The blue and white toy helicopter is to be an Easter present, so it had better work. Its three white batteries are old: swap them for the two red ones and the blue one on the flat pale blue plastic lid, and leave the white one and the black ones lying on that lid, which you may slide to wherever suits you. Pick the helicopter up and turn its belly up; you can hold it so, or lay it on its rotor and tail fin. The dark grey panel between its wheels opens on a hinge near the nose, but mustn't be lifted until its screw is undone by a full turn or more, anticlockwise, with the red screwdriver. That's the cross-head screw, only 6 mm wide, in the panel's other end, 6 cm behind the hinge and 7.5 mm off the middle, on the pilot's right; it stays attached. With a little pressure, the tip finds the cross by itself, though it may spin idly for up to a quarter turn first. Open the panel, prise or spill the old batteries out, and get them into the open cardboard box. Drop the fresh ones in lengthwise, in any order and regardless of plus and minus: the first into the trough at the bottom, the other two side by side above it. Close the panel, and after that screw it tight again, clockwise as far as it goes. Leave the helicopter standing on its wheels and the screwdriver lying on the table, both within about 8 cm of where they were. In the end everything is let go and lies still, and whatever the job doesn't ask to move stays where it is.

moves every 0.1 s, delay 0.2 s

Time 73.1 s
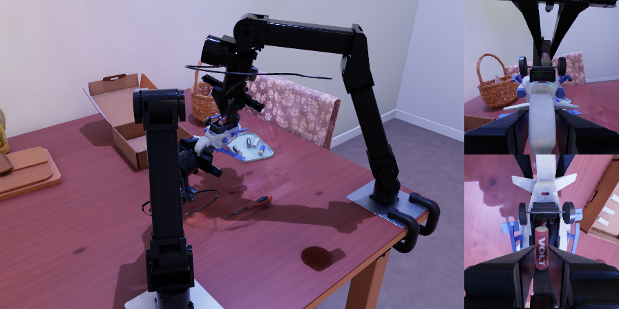C530 R495614492480595523418471548013 L488627486551495586584523451024

R496502495
R496501495
R497501497499501501514
R498501497499500501508
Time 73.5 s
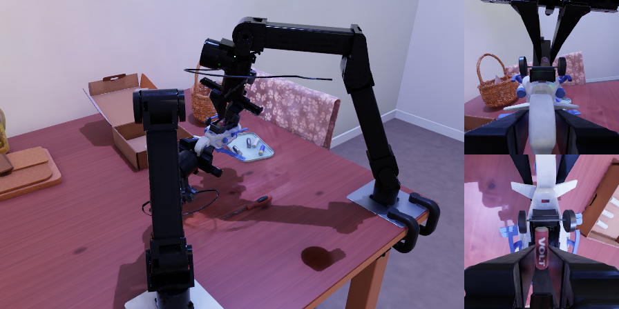C530 R494615491479595524417470548013 L488627486551495586584523451024

R498501497499500501505
R499501497
R499501497
R499501497
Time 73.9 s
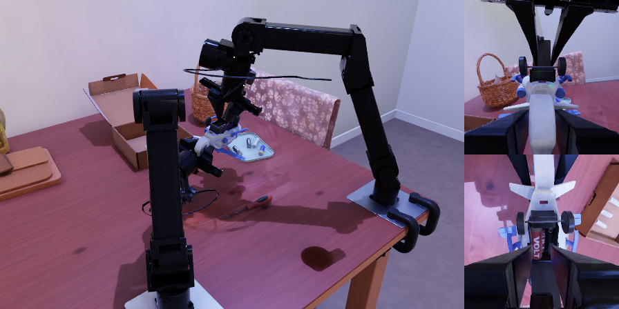C530 R494615491479595524418469548021 L488627486551495586584523451024

R500500498
hold
hold
hold
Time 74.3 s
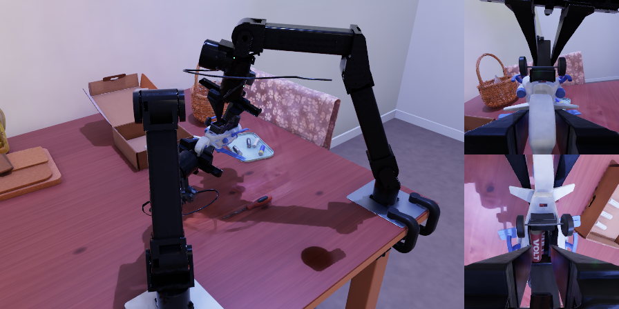C530 R494615490478595523418469548021 L488627486551495586584523451024

R501498500
R502495500
R508487498
R513480497
R524482494500500499500
R533489493499499498500
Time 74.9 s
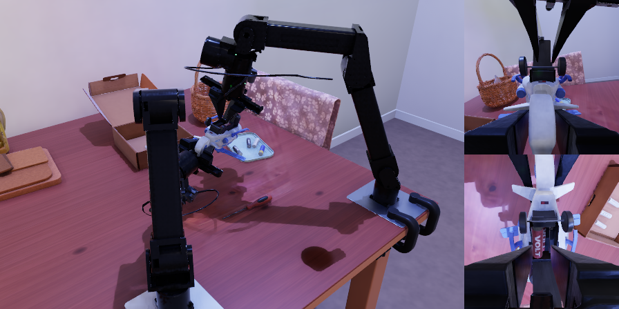C530 R495613490478595523418469548021 L488627486551495586584523451024

R543506504499497495500
R547518515498496494500
R545529532498493493500
R542534542497491492500
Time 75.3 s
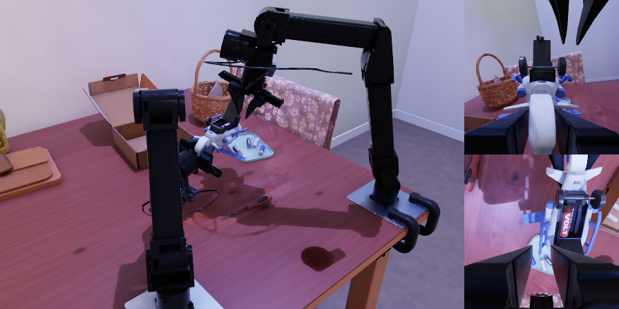C530 R509611489482596521416473547021 L488627486551495586584523451024

R532538549495488492500
R524540551494486492500
R509541554493485493500
R499542556492485493500
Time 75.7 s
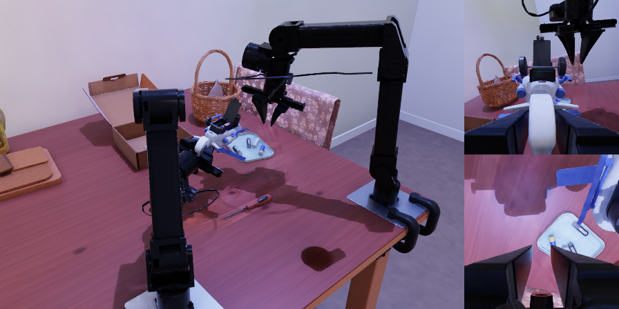C530 R525625506492599514410487542021 L488627486551495586584523451024

R490540549493487495500
R488539540494489497500
R490529523496492499500
R494521513499495500500
